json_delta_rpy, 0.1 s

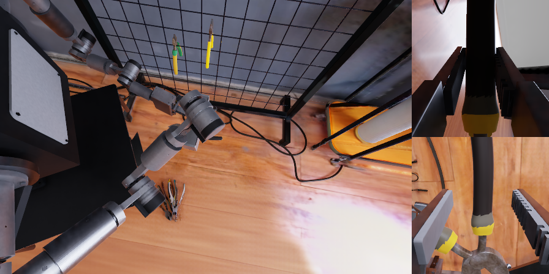R 409 -87 334, 10 15 -98, -58 -80 -18, 42. L 424 -15 313, 69 -69 -21, 2 -28 96, 19. Camera 317 -353 991, 16 34 -93, 93 -36 3

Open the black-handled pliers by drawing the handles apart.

{"right": {"position": {"x": 2.1, "y": 0.1, "z": 6.1}, "rotation": {"roll": 0.4, "pitch": -2.7, "yaw": 3.8}}, "left": {"position": {"x": -2.1, "y": 3.0, "z": -3.1}, "rotation": {"roll": 0.1, "pitch": 2.2, "yaw": 0.5}, "grip": 0.00}}
